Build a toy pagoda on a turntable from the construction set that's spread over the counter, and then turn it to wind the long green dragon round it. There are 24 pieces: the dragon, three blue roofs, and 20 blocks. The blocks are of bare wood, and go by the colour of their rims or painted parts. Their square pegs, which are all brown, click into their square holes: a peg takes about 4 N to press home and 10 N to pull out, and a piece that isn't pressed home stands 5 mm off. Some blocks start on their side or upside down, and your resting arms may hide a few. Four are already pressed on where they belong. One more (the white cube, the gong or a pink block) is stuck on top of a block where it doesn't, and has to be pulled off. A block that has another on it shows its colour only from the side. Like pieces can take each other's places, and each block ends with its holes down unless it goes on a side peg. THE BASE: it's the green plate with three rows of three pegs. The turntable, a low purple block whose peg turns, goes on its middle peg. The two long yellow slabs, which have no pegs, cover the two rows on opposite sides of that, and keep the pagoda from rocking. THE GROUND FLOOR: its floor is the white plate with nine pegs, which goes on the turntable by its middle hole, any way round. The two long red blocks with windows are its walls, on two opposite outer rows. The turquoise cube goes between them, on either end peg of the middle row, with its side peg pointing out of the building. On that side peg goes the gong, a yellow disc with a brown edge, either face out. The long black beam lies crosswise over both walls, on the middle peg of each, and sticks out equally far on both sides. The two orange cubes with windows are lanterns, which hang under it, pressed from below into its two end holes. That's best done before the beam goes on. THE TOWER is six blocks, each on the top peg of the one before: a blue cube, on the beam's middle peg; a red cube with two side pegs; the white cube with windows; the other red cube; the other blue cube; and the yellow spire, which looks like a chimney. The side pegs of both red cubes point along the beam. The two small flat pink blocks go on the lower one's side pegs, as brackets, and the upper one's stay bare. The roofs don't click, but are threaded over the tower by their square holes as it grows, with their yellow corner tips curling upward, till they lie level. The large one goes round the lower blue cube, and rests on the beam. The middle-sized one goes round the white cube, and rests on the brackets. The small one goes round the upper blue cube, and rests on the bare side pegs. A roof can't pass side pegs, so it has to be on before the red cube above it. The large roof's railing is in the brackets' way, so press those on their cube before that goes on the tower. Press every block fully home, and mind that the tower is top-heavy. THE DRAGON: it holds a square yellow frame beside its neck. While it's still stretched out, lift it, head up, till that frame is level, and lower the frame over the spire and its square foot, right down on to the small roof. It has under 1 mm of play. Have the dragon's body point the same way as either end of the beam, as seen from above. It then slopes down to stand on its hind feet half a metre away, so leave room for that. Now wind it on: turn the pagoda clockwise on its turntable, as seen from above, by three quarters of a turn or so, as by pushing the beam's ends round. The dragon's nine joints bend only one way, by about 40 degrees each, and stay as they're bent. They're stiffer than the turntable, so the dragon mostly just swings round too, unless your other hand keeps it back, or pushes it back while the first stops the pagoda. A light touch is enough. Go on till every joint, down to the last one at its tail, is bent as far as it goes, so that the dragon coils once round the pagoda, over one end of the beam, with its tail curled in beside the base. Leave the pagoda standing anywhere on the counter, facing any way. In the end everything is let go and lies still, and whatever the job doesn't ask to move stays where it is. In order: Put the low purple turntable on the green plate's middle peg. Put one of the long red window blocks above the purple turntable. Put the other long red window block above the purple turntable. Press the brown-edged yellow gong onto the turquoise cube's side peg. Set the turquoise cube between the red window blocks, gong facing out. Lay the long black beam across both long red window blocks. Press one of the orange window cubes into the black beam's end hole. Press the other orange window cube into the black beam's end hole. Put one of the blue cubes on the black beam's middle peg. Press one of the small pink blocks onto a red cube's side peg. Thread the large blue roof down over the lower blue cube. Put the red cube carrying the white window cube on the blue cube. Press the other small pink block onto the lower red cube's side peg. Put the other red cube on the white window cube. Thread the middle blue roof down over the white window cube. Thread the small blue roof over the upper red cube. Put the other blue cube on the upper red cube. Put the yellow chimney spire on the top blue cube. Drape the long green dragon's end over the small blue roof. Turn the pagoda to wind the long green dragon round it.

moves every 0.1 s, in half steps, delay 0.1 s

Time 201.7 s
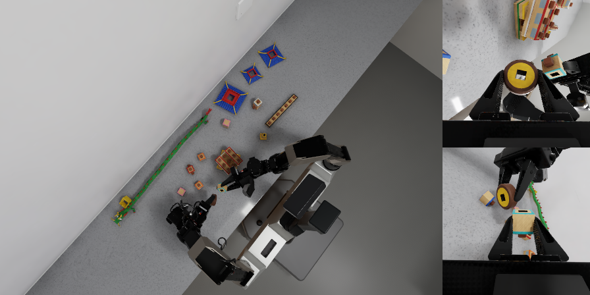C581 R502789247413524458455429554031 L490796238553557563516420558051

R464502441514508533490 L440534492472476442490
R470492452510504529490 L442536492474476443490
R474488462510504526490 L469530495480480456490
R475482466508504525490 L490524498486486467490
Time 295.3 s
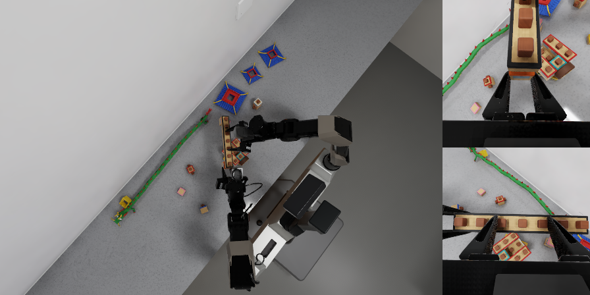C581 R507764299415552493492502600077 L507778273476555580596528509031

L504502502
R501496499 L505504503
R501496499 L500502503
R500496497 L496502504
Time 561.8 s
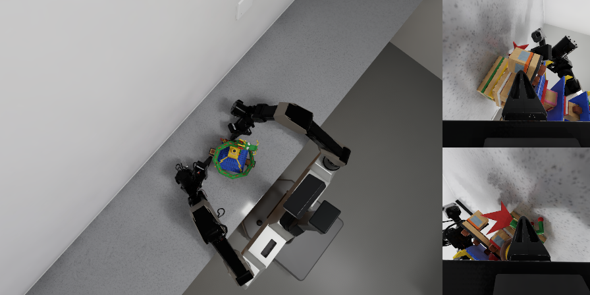C581 R513819312447569451578563503000 L489807285549534580502408538000

R528488550 L450460426
R538484536 L452460431501496501540
R539480532 L454462439501496501540
R539478532500502497540 L472476466500498500540
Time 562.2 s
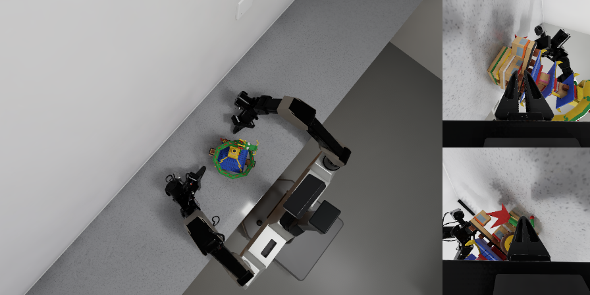C581 R518816320446568451577564503000 L481802272549534580502407538031

R541480531500502497540 L487486488500496500540
R526488520500502497540 L497492500501498501540
R512496511500504497540 L501494501501500501540
R504500504500502500540 L503496500500500500524
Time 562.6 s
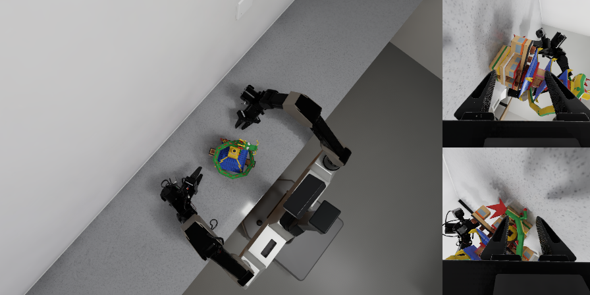C581 R523813324446569452578563503059 L479800270547534581502407538090

R503502503500500500540 L503498500500500500510
R501502501501500499525 L503498500
R501502501501502499510 L503498500
L503496500
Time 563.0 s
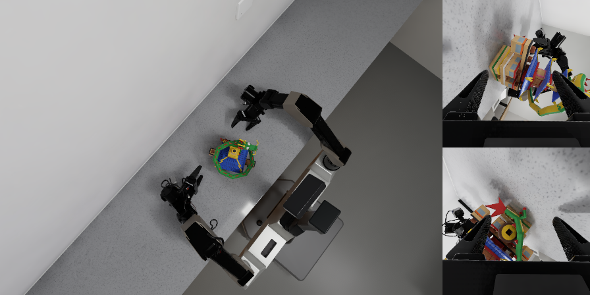C581 R524813324446569451578563502099 L479800270547534581502407538099

L503498500
R501502504 L501498501
hold
hold
L508472503502504509460
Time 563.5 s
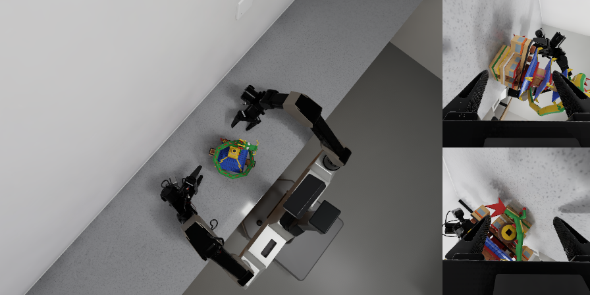C581 R524814324446569451578563502099 L479800270547534581502407538099

L518448505506508519460
L525414510512512529460
L530394513515514535469
L532392512516514536482
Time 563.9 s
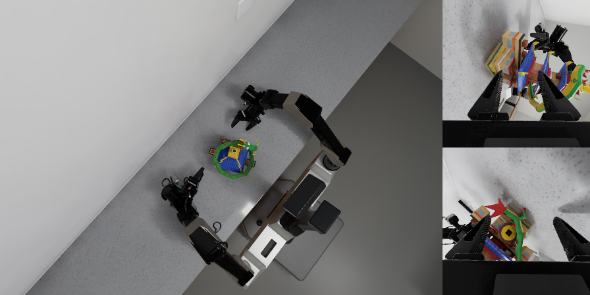C581 R524814324446569452578563502099 L482790271547539580519408534042

L533396510515514535494
L533406510514514533500
L533410510514514533500
L535414509515514535500
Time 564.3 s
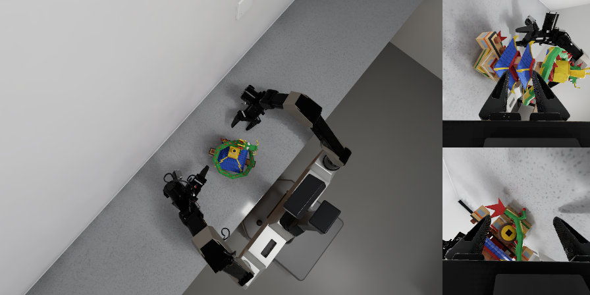C581 R524814324446569452578563502099 L488773272544543579543413523036

L535416509515514535500
L539418511516516539500
L542420511517518544500
L548428511519520545500
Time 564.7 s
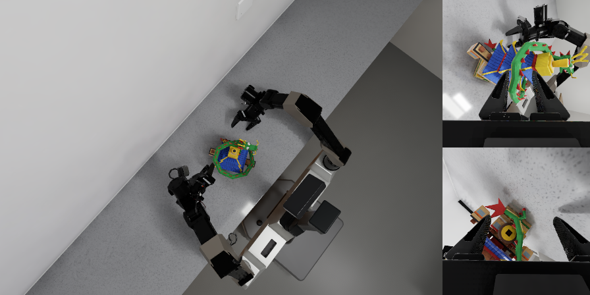C581 R524814324446569452578563502099 L493760274539547579568427510036

L550434511520520547500
L552450510518522548500
L553460512518522548500
L552476510518520548500
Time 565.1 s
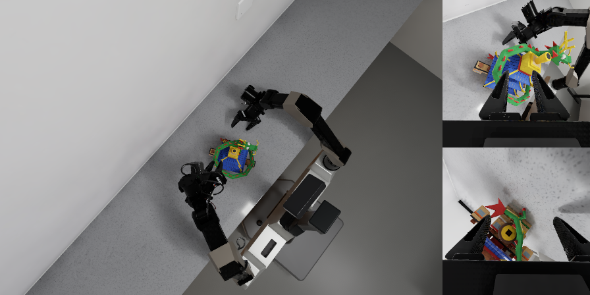C581 R524814324446569452578563502099 L501751276533550580589455492036

L553486509517522546500
L552494507516520542500
L546500507515518538500
L541506509511514530500
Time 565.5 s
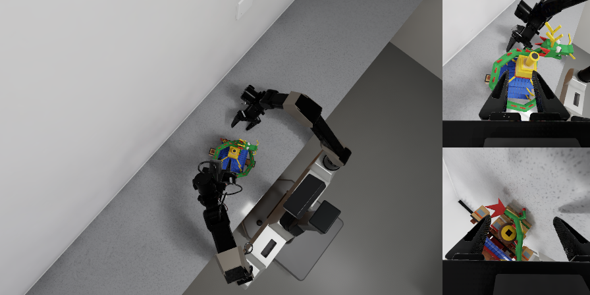C581 R524814324446569452578563502099 L508750279527551582596487477036

L536508513508512525500
L530514522505508514500
L525520526502504506500
L519526531
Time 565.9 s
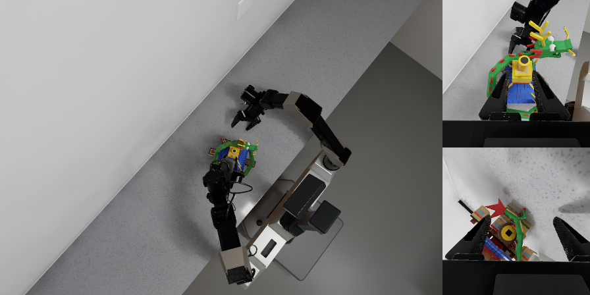C581 R524814324446569452578563502099 L513751282524549584596500472036

L517530531
L511522522
L506512510
L504502504
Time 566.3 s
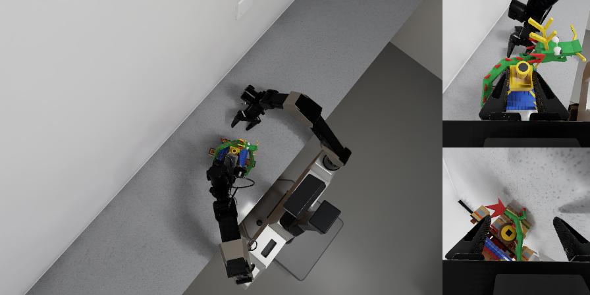C581 R524814324446569452578563502099 L515756286525551582596500471036

L503498503
hold
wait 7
L500506497
L500510497
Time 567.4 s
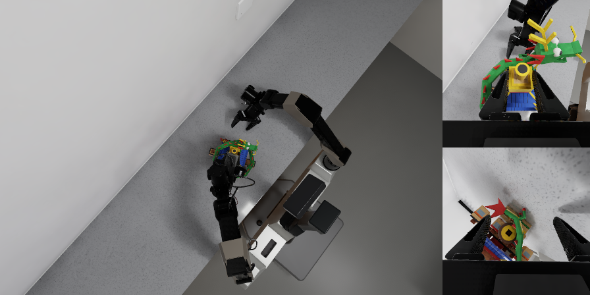C581 R524814324446569452578563502099 L515755286525550583596500471036

L499514496
L499514496
L499512496
L499512496
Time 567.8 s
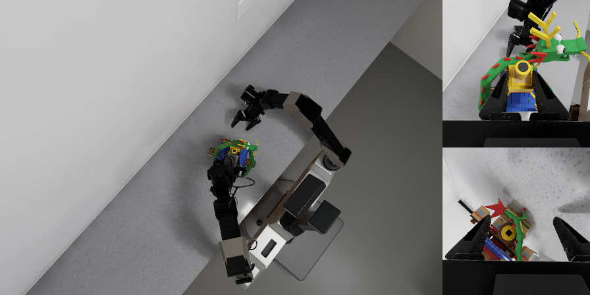C581 R524814324446569452578563502099 L515758286525550583596500471036

L499510496497500500500
L499510496
L499512496
L499512496497500500500
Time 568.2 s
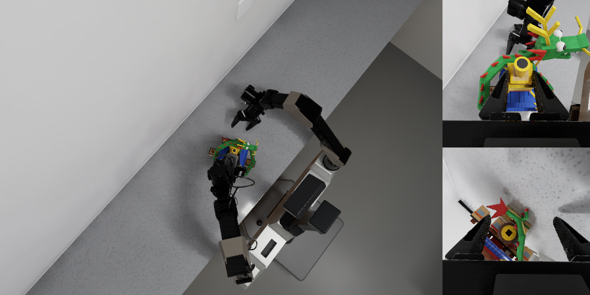C581 R524814324446569452578563502099 L515759286525550583596500471036

L499512496
L499510496
L499510496
L499510496
L499510496
L499508496
L500508497
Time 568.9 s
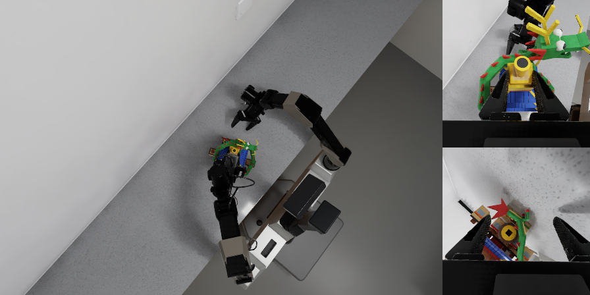C581 R524814324446569452578562502099 L515759286525550583596500471036

L500508497
L500508497
L500508497
L500508497
L500508497
L500508497
L500508497
L500508497
L501506499
L500492500
L500478500500500500500
L498470494
L494460487507500502500
L487456458508500500500
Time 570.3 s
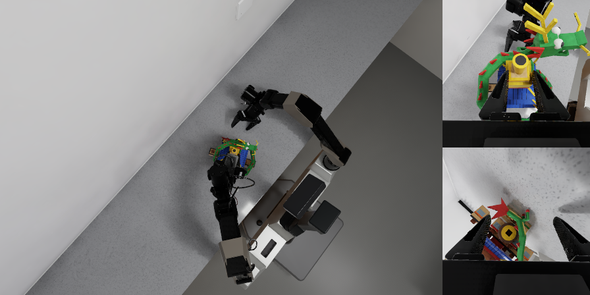C581 R524814324446569452578562502099 L515759284525554581596498471036

L480452435510500502500
L474454419508498503540
L470456415510496502540
L472460423510496502540
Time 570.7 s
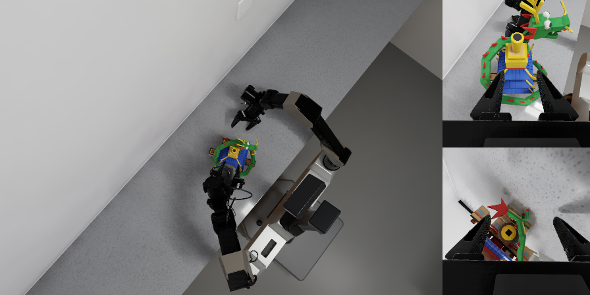C581 R524814324446569452578562502099 L513756272527553580595497470060

L474464432510496505530
L484468461510498505518
L490474485508498503506
L494480500508500503500
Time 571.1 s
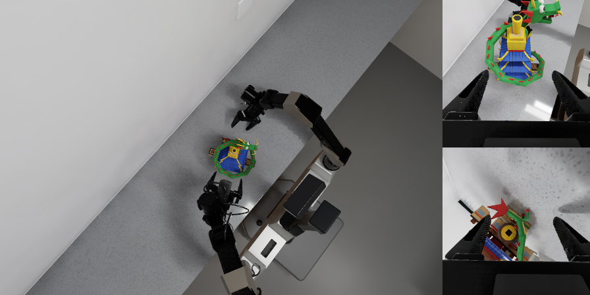C581 R524814324446569452578562502099 L509753261525552582596498472099

L497484503505500503500
L497484503505500503500
L497482503507500502500
L497484503507500502500
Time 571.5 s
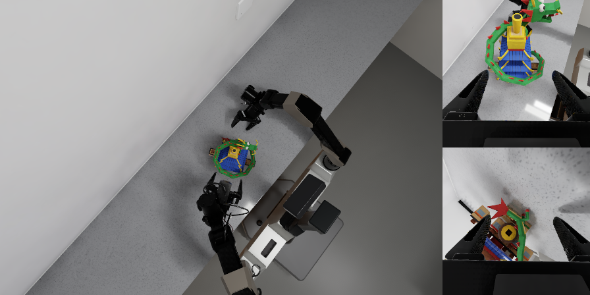C581 R524814324446569452578562502099 L509753261526552581596497471099

L496482504507500502500
L498482504505500503500
L497482505507500505500
L498482504508500503500
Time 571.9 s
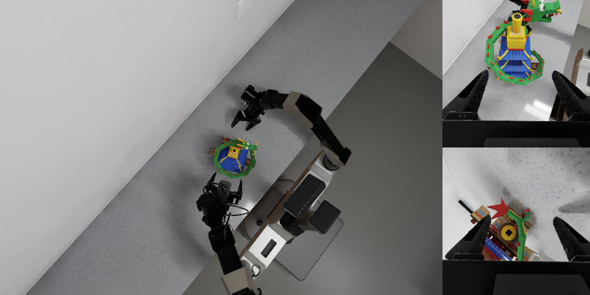C581 R524814324446569452578562502099 L509753261526552581596497471099

L498482504507500502500
L498482504507500502500
L498482504505500503500
L498482504505500503500
L498482504507500502500
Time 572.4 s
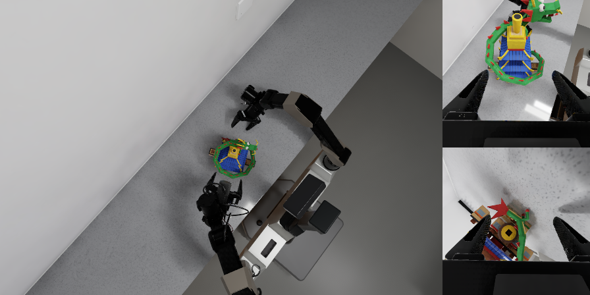C581 R524814324446569452578562502099 L509753261526553581596497471099

L497482505508500503500
L498482504507500505500
L498482504507500502500
L498482504507500502500
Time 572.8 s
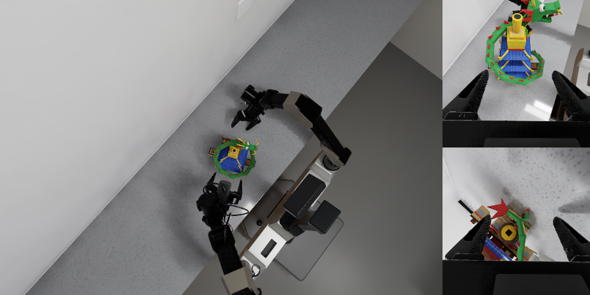C581 R524814324446569452578562502099 L509753261526552581596497471099

L497482505507500505500
L498482504507500505500
L498482504507500502500
L498482504507500502500
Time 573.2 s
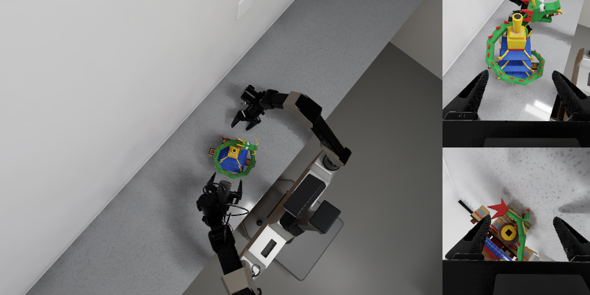C581 R524814324446569452578562502099 L509753261526552581596498471099

done
